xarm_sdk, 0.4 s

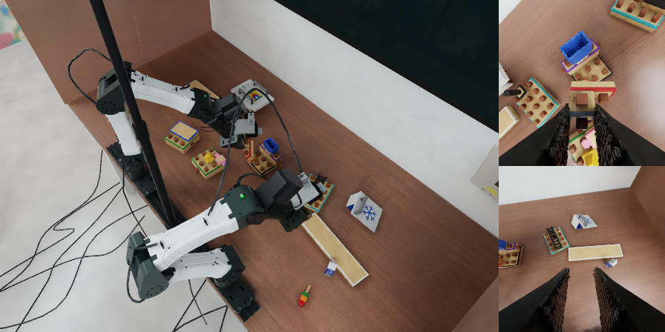R 240 -300 240, 69 -16 -70, -22 -97 1, 34. L 329 65 122, 46 -19 -87, -63 -76 -17, 31. Camera -168 -549 1070, 38 44 -81, 76 -65 0
right.set_servo_cartesian([239.6, -300.4, 240.2, 179.5, -45.3, -12.5])
right.set_gripper_position(319)
left.set_servo_cartesian([328.9, 64.5, 121.8, -169.1, -27.7, -44.7])
left.set_gripper_position(288)

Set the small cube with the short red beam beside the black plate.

right.set_servo_cartesian([239.4, -300.5, 240.2, 179.4, -45.2, -12.5])
left.set_servo_cartesian([323.4, 4.3, 113.8, -171.4, -40.8, -36.9])
left.set_gripper_position(0)
